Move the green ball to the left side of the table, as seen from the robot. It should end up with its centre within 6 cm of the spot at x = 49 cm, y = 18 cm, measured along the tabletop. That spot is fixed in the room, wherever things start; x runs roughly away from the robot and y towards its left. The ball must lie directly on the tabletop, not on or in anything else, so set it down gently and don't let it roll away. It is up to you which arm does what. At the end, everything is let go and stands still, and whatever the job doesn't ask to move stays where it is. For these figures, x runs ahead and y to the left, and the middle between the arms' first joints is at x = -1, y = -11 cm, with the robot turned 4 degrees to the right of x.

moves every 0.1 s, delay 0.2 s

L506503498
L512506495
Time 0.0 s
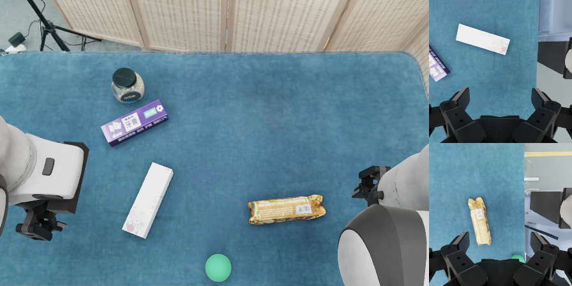C568 R564640269502600497494497400085e554553153 L437637279498600500494500400085e431554160

L527514489
L537519486
L549526481
L554528479
L556529478500500499500
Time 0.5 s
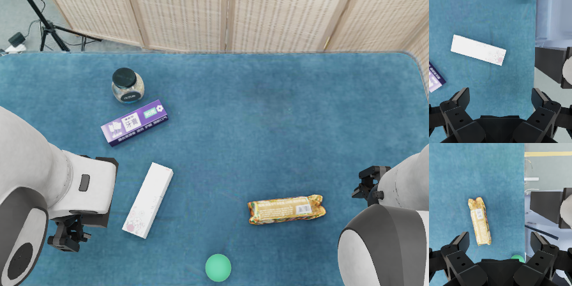C568 R564640269502600497494497400085e554553153 L451644273497600500494500400085e430554159

L556529478
L556530479
L557531479500499499500
L556532480
L553534481
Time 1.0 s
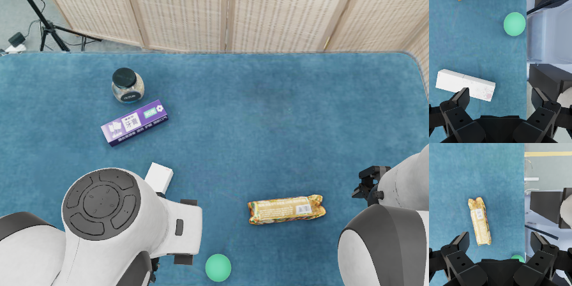C568 R564640269502600497494497400085e554553153 L480659261498600500493499400085e431552164

L547542483
L541546485500500499500
L525545492
L514540497
L504527502
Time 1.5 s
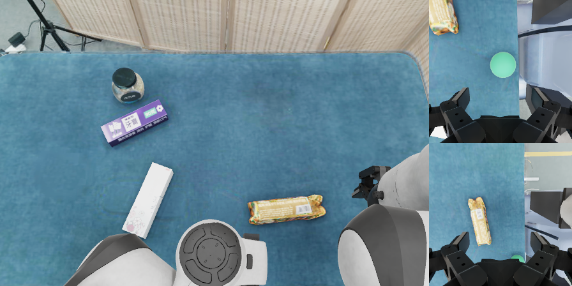C568 R564640269502600497494497400085e554553153 L502680252500600499493499400085e439547181

L502519502
L500507501
hold
hold
hold
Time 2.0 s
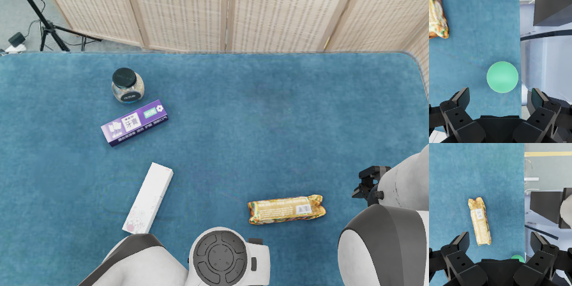C568 R564640269502600497494497400085e554553153 L502689253500600499494499400085e445546194

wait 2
L501504499
L501509498
L501521498501500499500
L501529499
L501532499
L502529500
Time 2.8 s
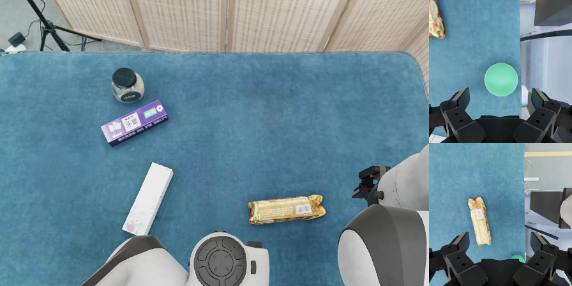C568 R564640269502600497494497400085e554553153 L503696252500600501494501400085e446547200

L502522502
L502519502
L501514502
L501510501
L501505501
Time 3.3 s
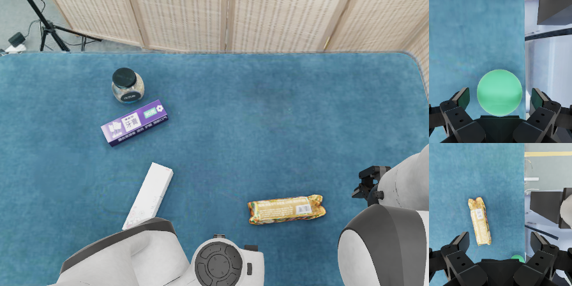C568 R564640269502600497494497400085e554553153 L503707251500600500494500400085e450550218

L501501501
hold
hold
hold
L500501500500499500460
L500501500500500500460
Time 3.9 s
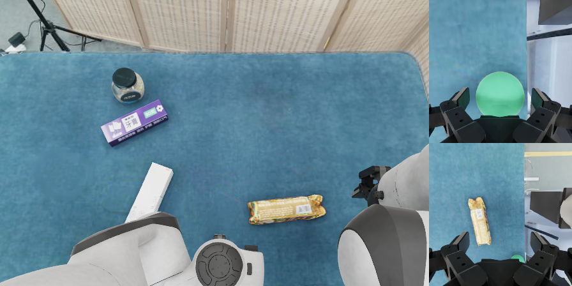C568 R564640269502600497494497400085e554553153 L503708252500600501494501400085e450551221

L500501500500500500460
L500501501500500500460
L500500501500500500460
L500501500500500500460
L500501500500500500460
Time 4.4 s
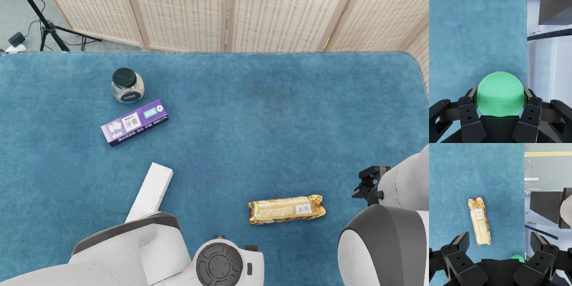C568 R564640269502600497494497400085e554553153 L503708252500600501494501400050e450551221

L500501500500500500460
L500500500499500500460
hold
hold
hold
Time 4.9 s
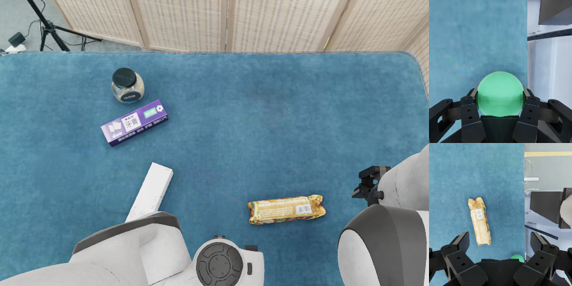C568 R564640269502600497494497400085e554553153 L503708252501600500494500400050e450551221

hold
L500494500
L500487500
L498470501
L495459502
L486447507e486489409
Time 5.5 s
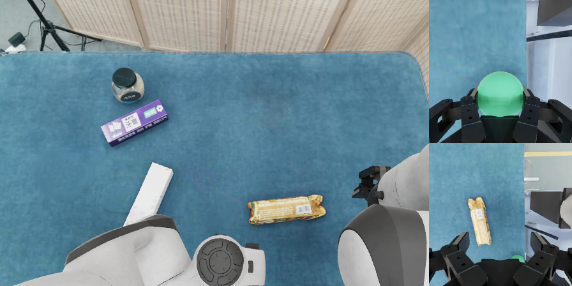C568 R564640269502600497494497400085e554553153 L503704252501600500494500400050e448550212

L480441512
L467451523
L458466531
L452484537
L451490538
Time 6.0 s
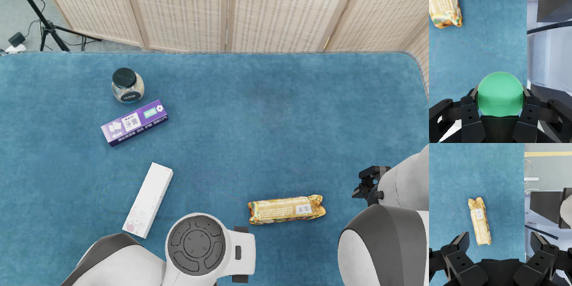C568 R564640269502600497494497400085e554553153 L491679261500600500494500400050e442547182

L451495537
L450498538
L451500539
L452500540
L452500540
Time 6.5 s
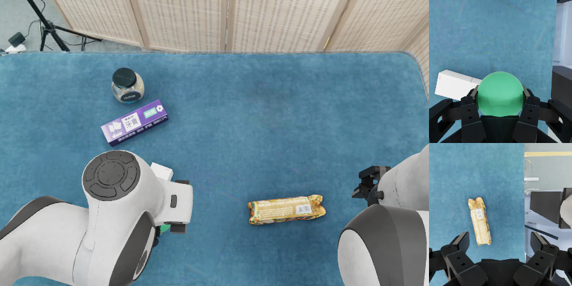C568 R564640269502600497494497400085e554553153 L465677281500600500494500400050e440546188

L451499540
L452501539
L452503539
L454512538
L455521537
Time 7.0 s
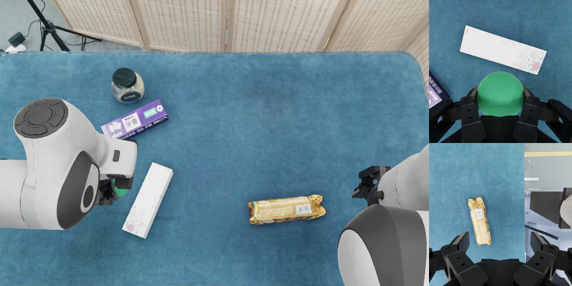C568 R564640269502600497494497400085e554553153 L439678300500600500494500400050e435547207

L465535530
L473544524
L487542514
L493536509
L499523504
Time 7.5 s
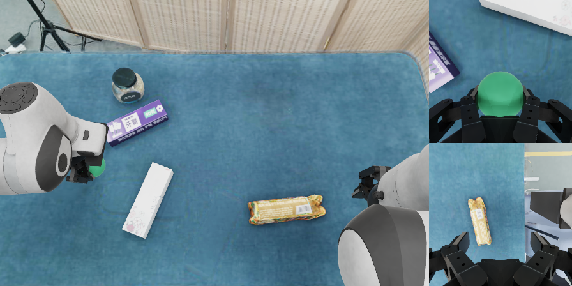C568 R564640269502600497494497400085e554553153 L422697314501600499494499400050e428553229

L499519502
L500514502
L501511502
L501506502
L501504501
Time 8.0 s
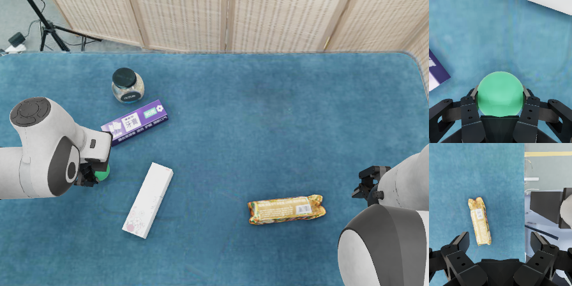C568 R564640269502600497494497400085e554553153 L421707314501600499494499400050e425558239

L500502501
hold
hold
hold
hold
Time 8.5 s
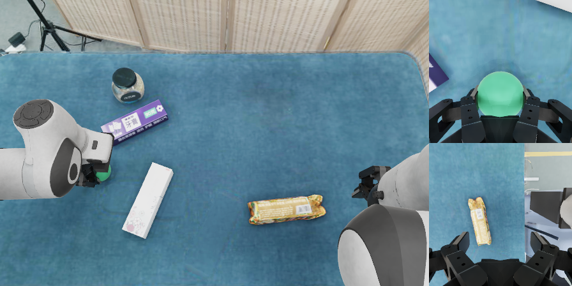C568 R564640269502600497494497400085e554553153 L421708314501600499494500400050e424559240

hold
hold
L501500500500500501534
L501500500500500501534
L501500500500500500534
L500499500500500500527
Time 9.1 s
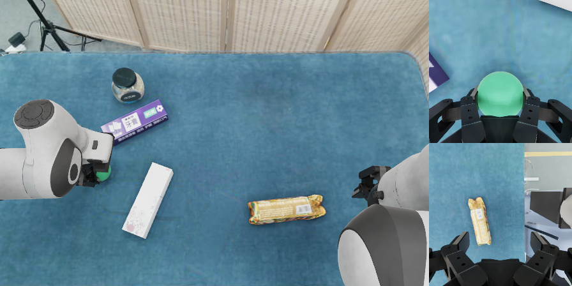C568 R564640269502600497494497400085e554553153 L421708315500600500494500400058e425559240

L499495500500500500518
L501493500500500500510
L501487499
L501483498
L501475498
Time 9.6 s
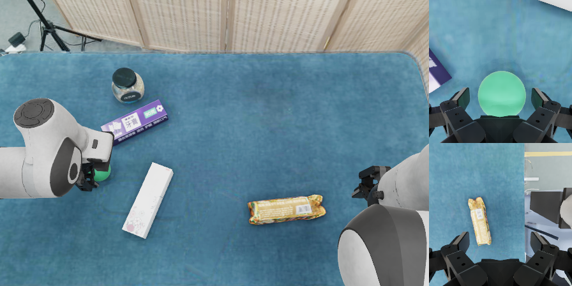C568 R564640269502600497494497400085e554553153 L421706315500600500494500400085e425558238

L500471498
L501465498
L501461498
L501463498
L501468497
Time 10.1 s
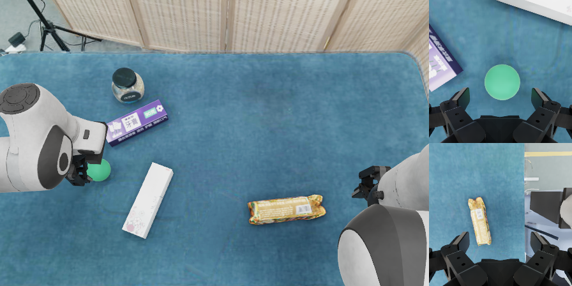C568 R564640269502600497494497400085e554553153 L421691315500600500494500400085e427552228

L500480498
L501488499
L501495499
L501498499
hold
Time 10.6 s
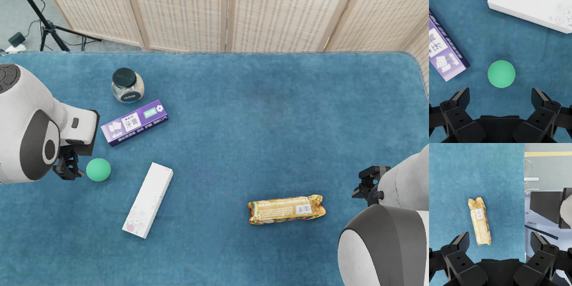C568 R564640269502600497494497400085e554553153 L421681315500600500494500400085e430549220

hold
hold
hold
hold
hold
hold
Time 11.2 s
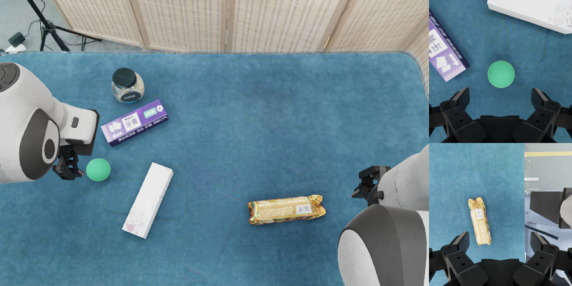C568 R564640269502600497494497400085e554553153 L421680315500600500494500400085e430549220

hold
hold
hold
hold
hold
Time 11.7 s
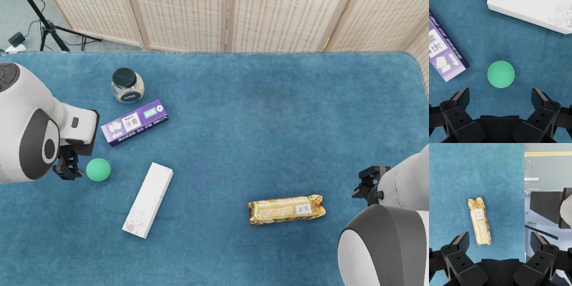C568 R564640269502600497494497400085e554553153 L421680315500600500494500400085e430549220

done
